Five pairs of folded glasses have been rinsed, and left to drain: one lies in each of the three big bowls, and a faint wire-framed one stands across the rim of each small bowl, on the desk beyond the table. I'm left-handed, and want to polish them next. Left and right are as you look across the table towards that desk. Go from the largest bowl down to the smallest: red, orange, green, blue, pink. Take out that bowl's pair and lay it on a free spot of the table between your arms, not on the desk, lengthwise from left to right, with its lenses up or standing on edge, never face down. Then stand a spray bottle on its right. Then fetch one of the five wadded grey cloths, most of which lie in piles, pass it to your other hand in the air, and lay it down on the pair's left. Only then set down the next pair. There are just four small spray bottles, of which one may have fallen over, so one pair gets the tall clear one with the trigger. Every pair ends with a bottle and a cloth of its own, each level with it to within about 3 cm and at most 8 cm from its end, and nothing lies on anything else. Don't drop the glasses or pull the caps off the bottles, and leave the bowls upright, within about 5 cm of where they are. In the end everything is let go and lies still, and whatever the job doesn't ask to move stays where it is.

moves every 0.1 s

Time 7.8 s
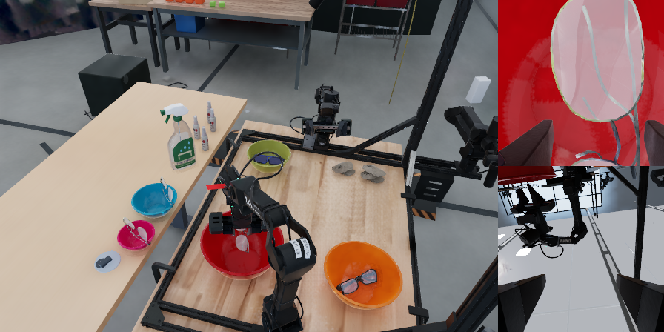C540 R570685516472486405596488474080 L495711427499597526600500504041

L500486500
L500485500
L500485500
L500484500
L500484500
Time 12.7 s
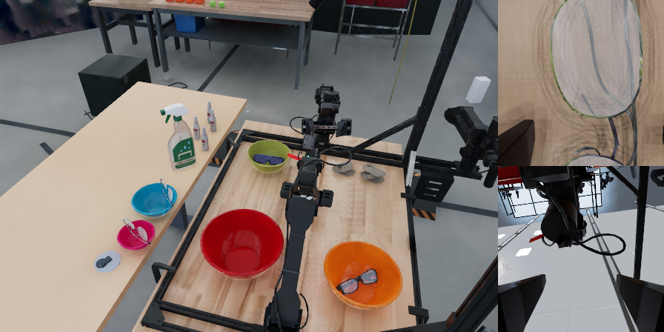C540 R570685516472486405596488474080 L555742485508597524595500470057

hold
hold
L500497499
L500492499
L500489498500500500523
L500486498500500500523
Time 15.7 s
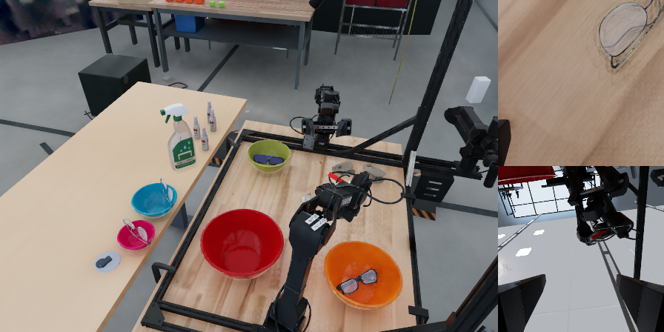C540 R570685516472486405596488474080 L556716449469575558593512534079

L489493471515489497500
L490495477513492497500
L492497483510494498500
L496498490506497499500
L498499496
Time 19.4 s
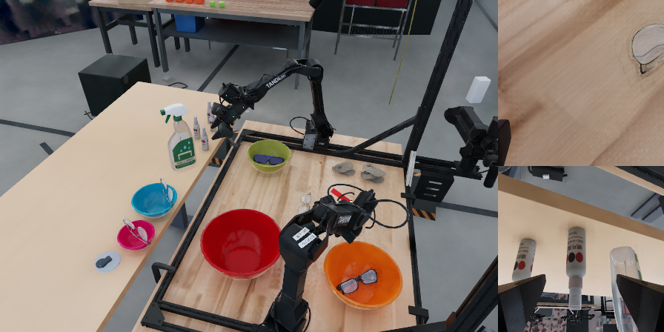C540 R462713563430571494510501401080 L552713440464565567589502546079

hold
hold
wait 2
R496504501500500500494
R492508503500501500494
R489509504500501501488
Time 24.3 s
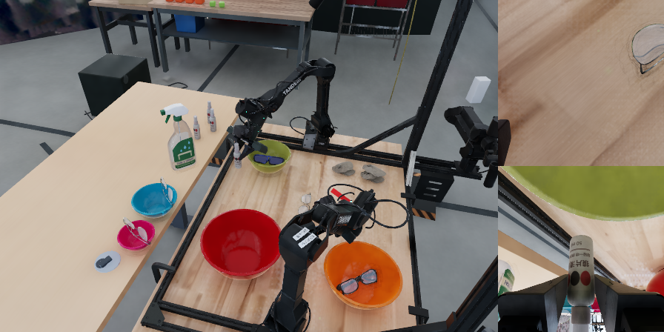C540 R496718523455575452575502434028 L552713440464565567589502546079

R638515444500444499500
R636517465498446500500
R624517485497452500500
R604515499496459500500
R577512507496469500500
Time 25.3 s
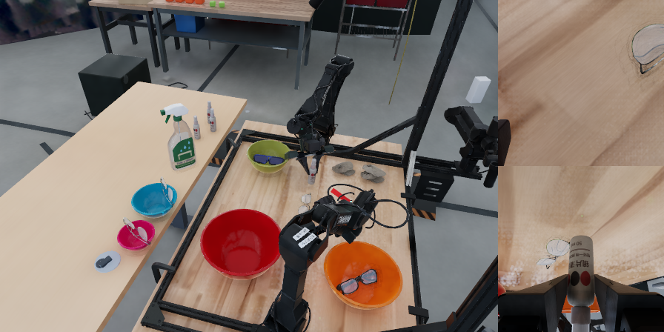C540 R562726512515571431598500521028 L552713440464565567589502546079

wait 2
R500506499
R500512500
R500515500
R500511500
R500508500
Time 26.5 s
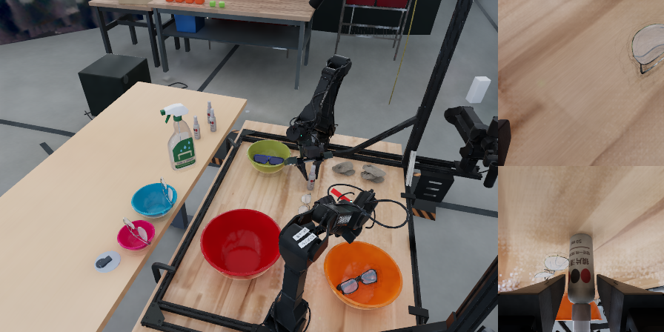C540 R562733512515571431598500521042 L552713440464565567589502546079

R500500500500500500518
hold
hold
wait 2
R499497502
R499494504
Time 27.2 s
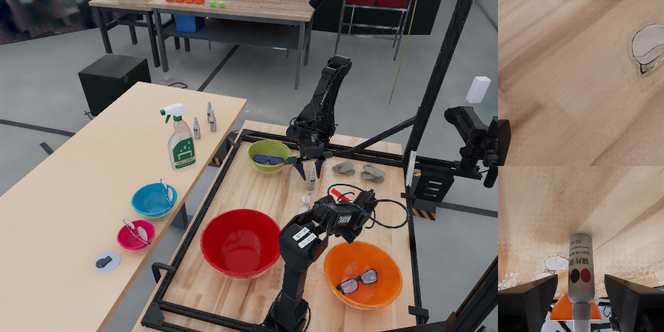C540 R562733512515571431598500521052 L552713440464565567589502546079

R499489503
R500487503
R499485503
R499485503
R499484503
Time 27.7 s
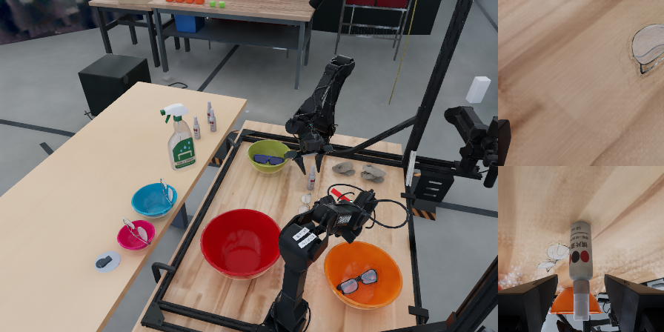C540 R562726514515571431598500521052 L552713440464565567589502546079

R499488502
R499489501
R500487501
R500485501
R500484501
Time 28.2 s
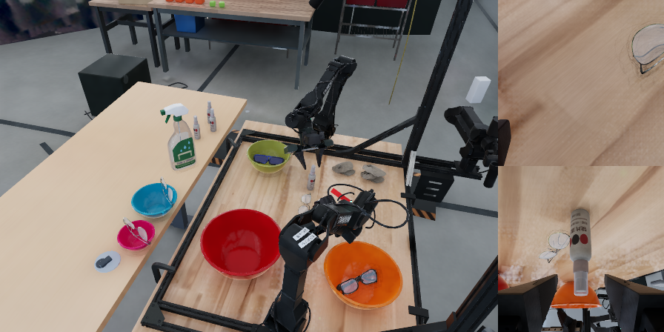C540 R562720515515571431598500521052 L552713440464565567589502546079

R499484501
R499488501
R500488500
R500486500
R500484500
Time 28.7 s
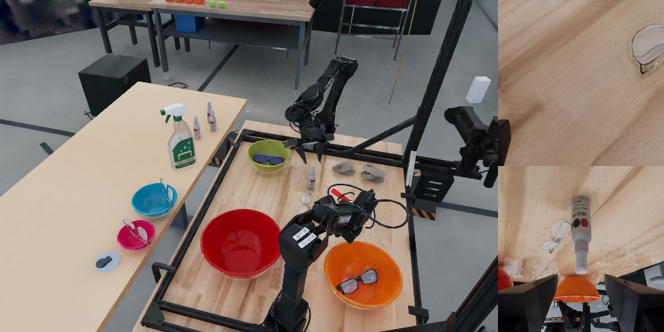C540 R561713515515571431598500521052 L552713440464565567589502546079

R500484501
R500484500
R500488500
R500489500500500500527
R500487500500500500527
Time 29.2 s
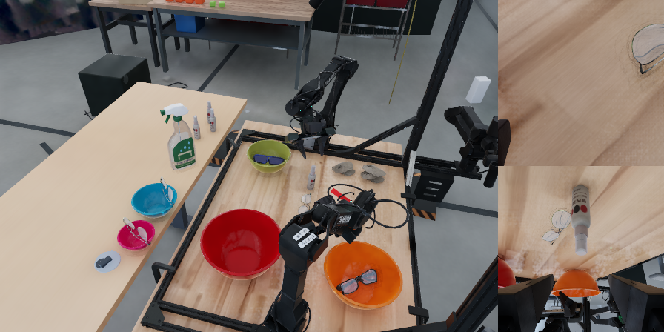C540 R561707515515571431598500521069 L552713440464565567589502546079

R500484500500500500517
R500484501
R500484501
R500488500
R500495500
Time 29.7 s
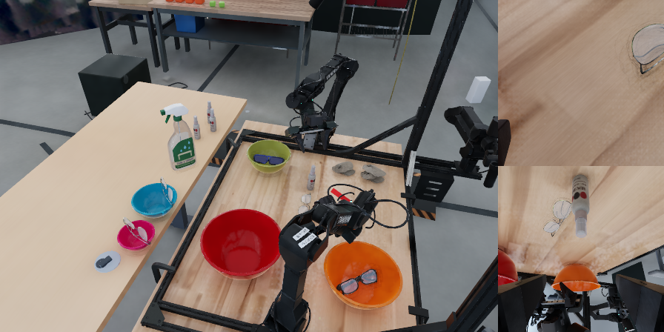C540 R561700515515571431598500521079 L552713440464565567589502546079

hold
hold
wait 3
R500500500500499501500
R502503500501496502500
R506507500502493503500
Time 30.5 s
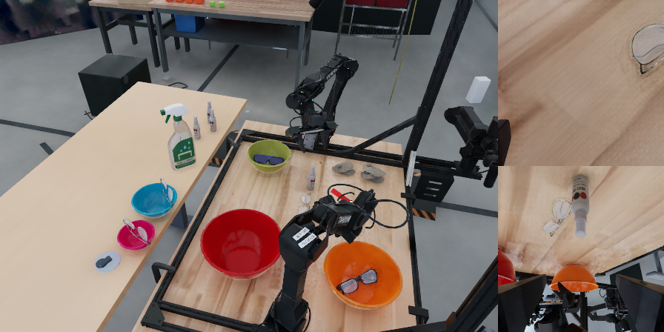C540 R562701515516572432597501524079 L552713440464565567589502546079

R509511500504489504500
R511514500505485505500
R513516501506481506500
R515518503506478507500
R518519504506476508500
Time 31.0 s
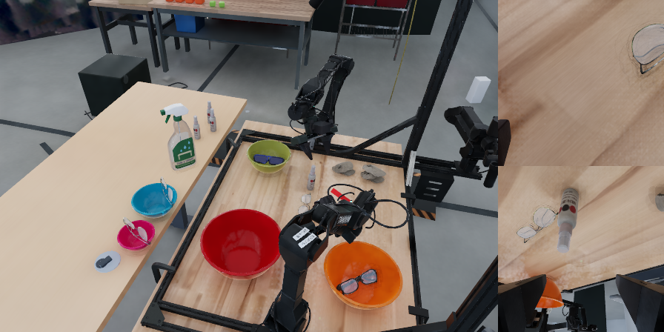C540 R568708516528580446584506553079 L552713440464565567589502546079

R519521505505473508500
R520521507505470507500
R521521510506468506500
R522520511505467505500
R521520513505466504500
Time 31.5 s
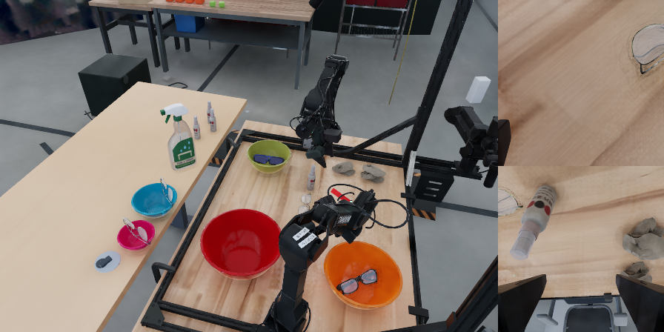C540 R578718520542587473544506589079 L552713440464565567589502546079

R520519515504466503500
R519517516504466502500
R518515516503467501500
R517513516503468500500
R515511516503470498500
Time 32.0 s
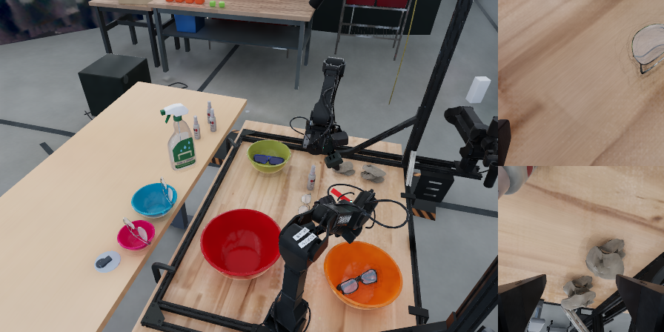C540 R586725527547588504489501599079 L552713440464565567589502546079

R513510516503473497500
R510508515502476497500
R508506513502479498500
R506505510502483498500
R504503507502488498500
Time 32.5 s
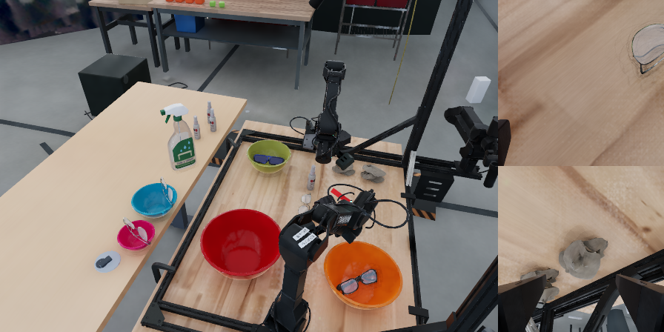C540 R591728533546585525454499589079 L552713440464565567589502546079

R502502504501493498500
R501501502500497499500
hold
hold
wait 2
R503505501
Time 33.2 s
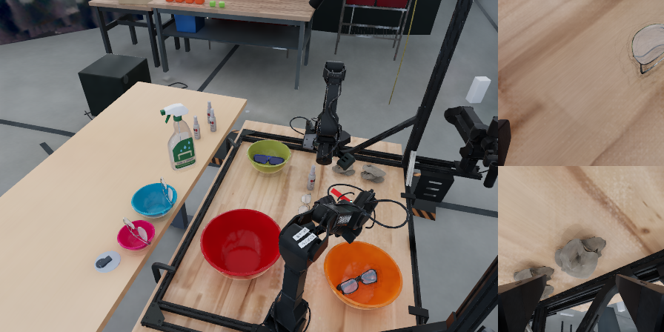C540 R591729534546584528450499586079 L552713440464565567589502546079

R506510503
R507512504
R506513504
R507513504
R507513505
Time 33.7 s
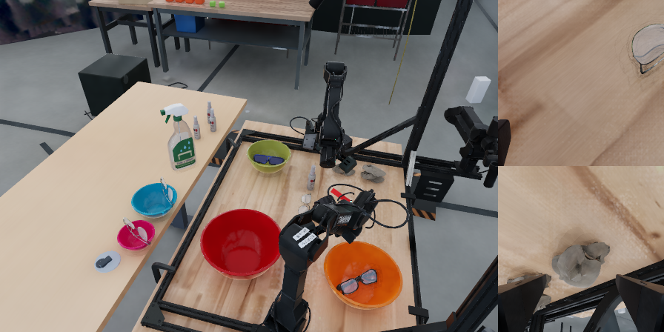C540 R595735535546584527450499586079 L552713440464565567589502546079

R505509503
R504508503
R504508503
R504507503
R503505501
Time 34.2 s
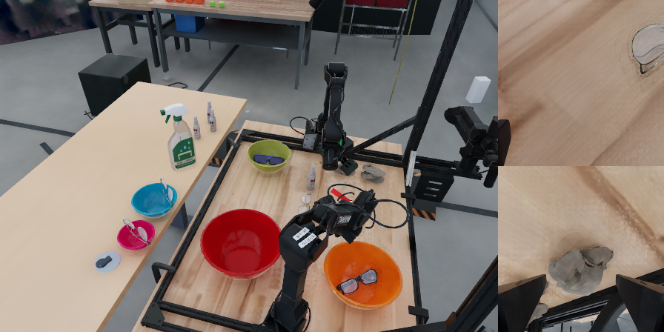C540 R597739537546585527450499586079 L552713440464565567589502546079

R502503501500500500494
R501501500500500500494
R500500500500500500488
R500500500500500500488
R500500500500500500488
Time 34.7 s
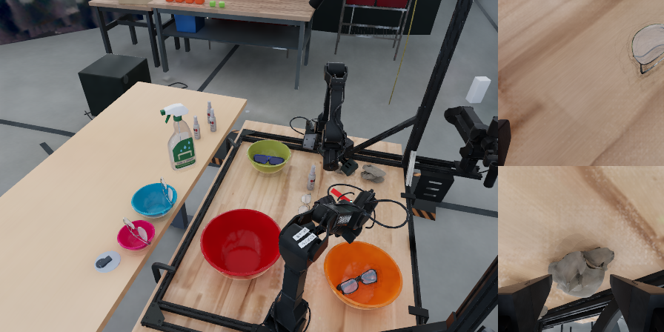C540 R597739537546585527450499586063 L552713440464565567589502546079

R500500500500500500488
R500500500500500500488
R500500500500500500488
R500500500500500500488
R500500500500500500488
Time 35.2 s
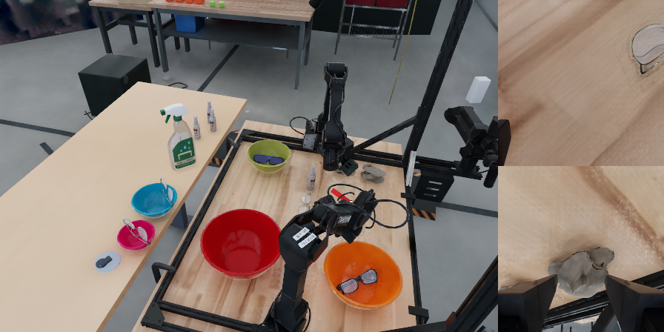C540 R597739537546585527450499586053 L552713440464565567589502546079

R500500500500500500494
R500500500500500500494
R500497500500500500494
R500494500500500500504
R500490500
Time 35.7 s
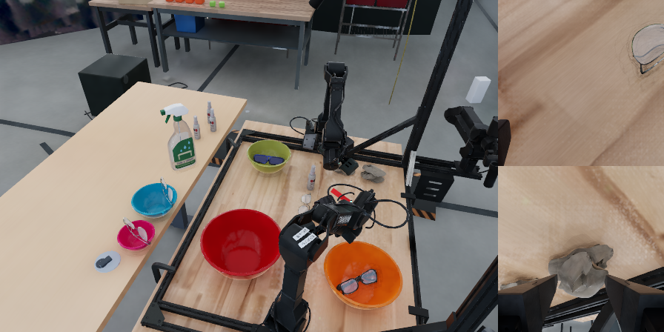C540 R597738537546585527450499586053 L552713440464565567589502546079

R500486500
R500485500
R500487500
R500487500
R500486500
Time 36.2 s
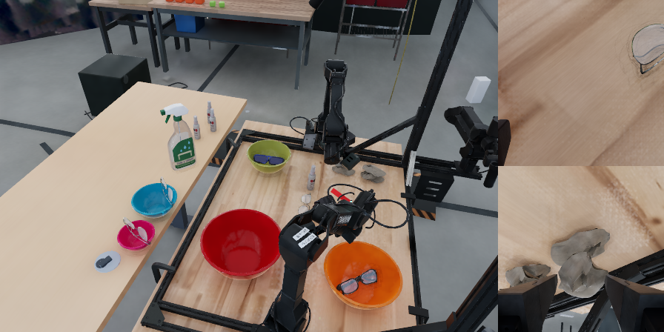C540 R597731537546585527450499586053 L552713440464565567589502546079

R500485499
R500486499
R500492499
R500498500
hold
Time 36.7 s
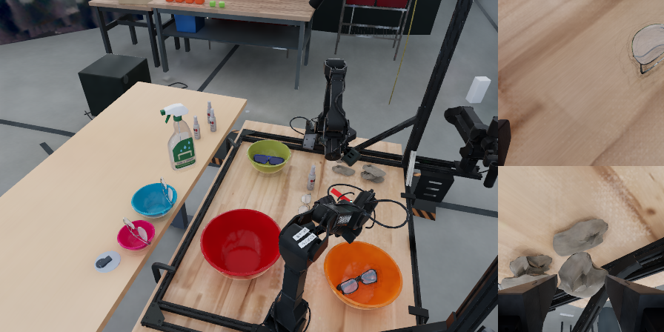C540 R597727537546585527450499586053 L552713440464565567589502546079

hold
R499500497500501500500
R497499489500504501500
R494499479500509503500
R491499468499515504500
R487499459499519504500
R483498451499523504500
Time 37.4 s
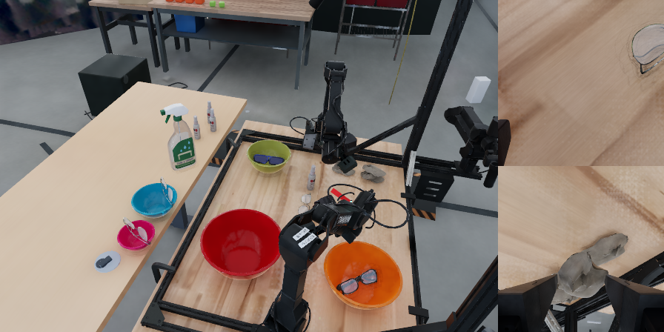C540 R592726523546587516470498595053 L552713440464565567589502546079

R479497445499526504500
R475497440499529504500
R470498438499531504500
R466498437498532503500
R462498437498533501500
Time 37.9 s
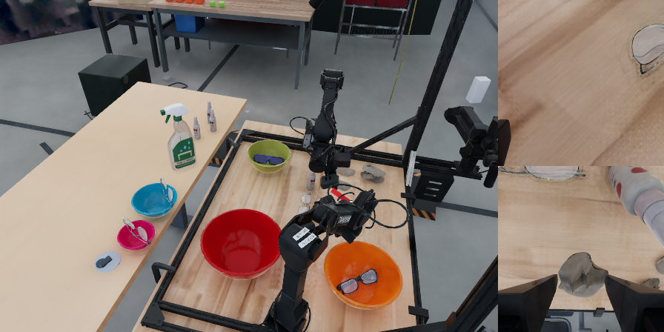C540 R578726494542590492522499598053 L552713440464565567589502546079

R458498439497533500500
R456498443497533499500
R455498447497532497500
R455498452497529496500
R457498457497527496500
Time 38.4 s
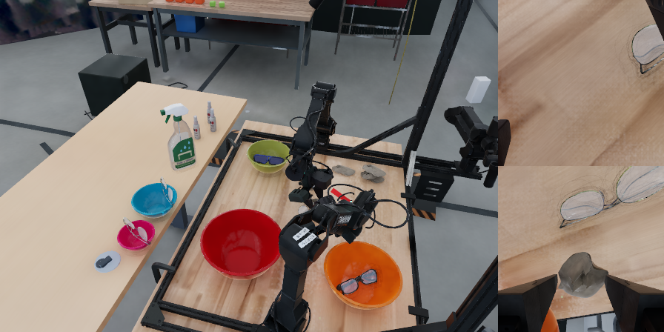C540 R556726468532588466570502572053 L552713440464565567589502546079

R461498464497524496500
R466498470497521497500
R471499477497517497500
R478499484497512497500
R486500491499507498500
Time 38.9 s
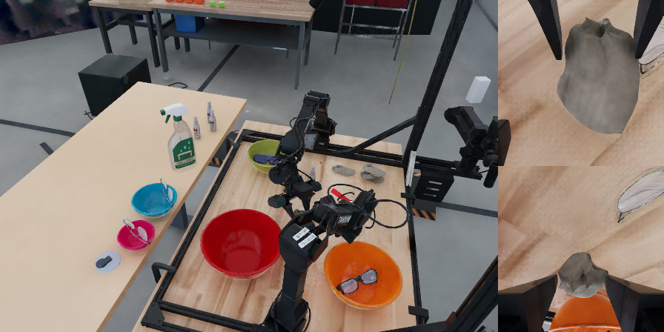C540 R542725457524585454588501547053 L552713440464565567589502546079

R494500496500503499500
hold
hold
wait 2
L497504503
L495508507
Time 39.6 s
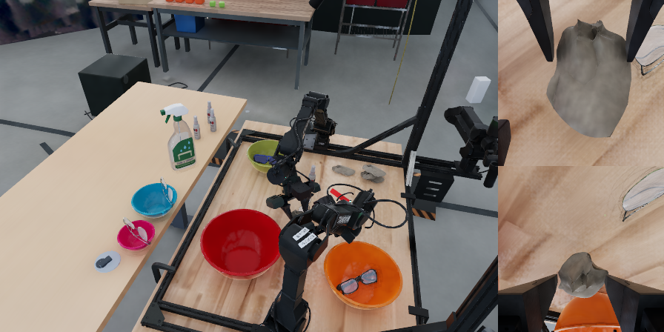C540 R541726456524585454589500546053 L552714441464565567589501546079

L493510510
L493510510
L495506506
L495507506
L495509508
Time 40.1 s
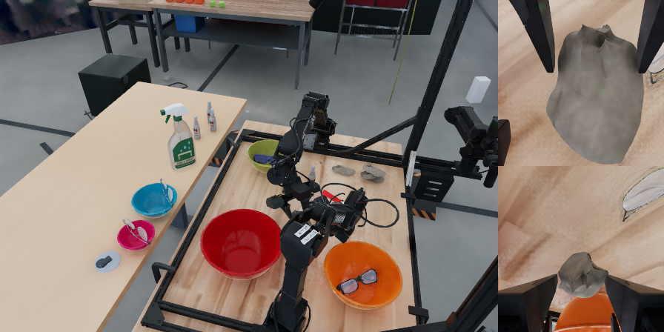C540 R541726456524585454589500546053 L549718445464565567589501546079

L494511510
L494510510
L496507506
L497505505
L498506505
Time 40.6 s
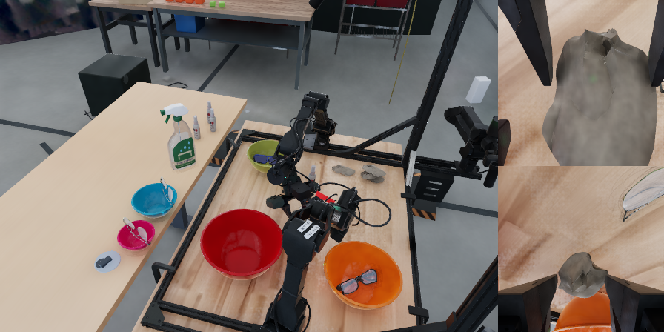C540 R541726456524585454589500546053 L546721448464565567589501546079

L497505506
L498505504
L499503502500500500494
L499501500500500500494
L500500500500500500488
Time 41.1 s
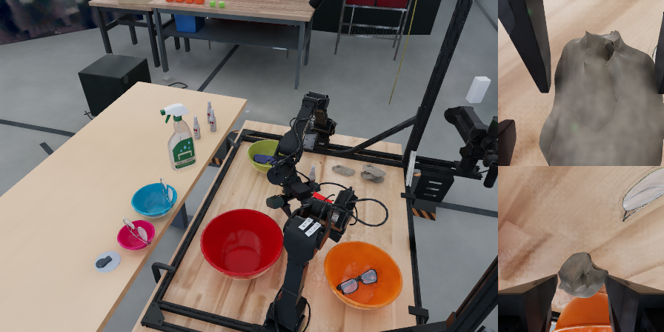C540 R541726456524585454589500546053 L546723449464565567589501546073

L501500500500500500488
L501500500500500500488
L500500501500500500488
L500500501500500500488
L500500501500500500488
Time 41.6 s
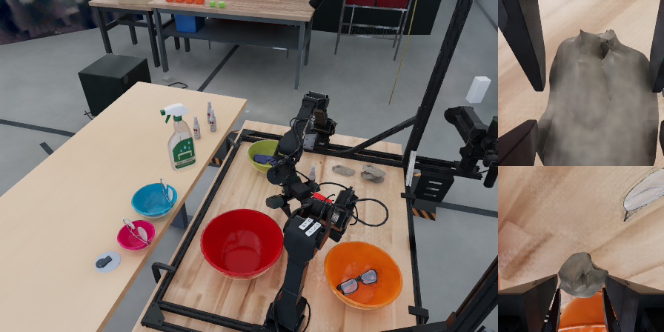C540 R541726456524585453589500546053 L546723450465565567589501546054

L500500500500500500488
L500500499500500500488
L500500500500500500488
L499500500500500500488
L500500500500500500494
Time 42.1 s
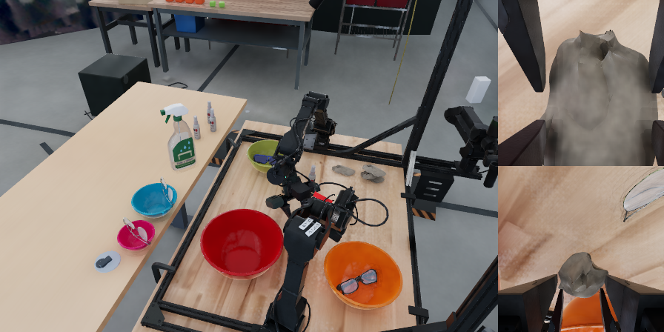C540 R541726456524585453589500546053 L546723450465565567589501546047

L500500500500500500494
R501499500500500500521 L499500500500500500494
R500500500500500500521 L500500500500500500504
R500500500500500500515 L500500500
hold
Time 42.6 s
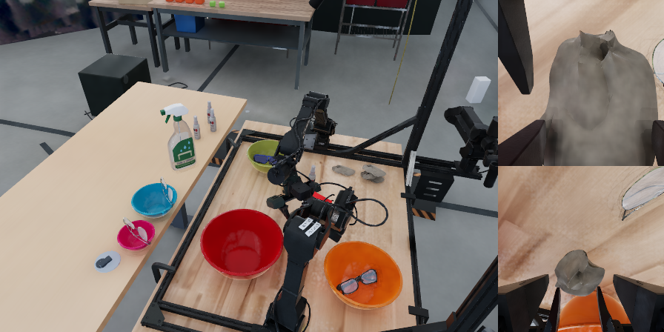C540 R542725456524585454589500546073 L546723450464565567589501546047

hold
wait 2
R498495503 L500504500498500500500
R497489505 L501508501497500499500
R496486506 L502511501497500498500
R497486506 L502511501497500497500
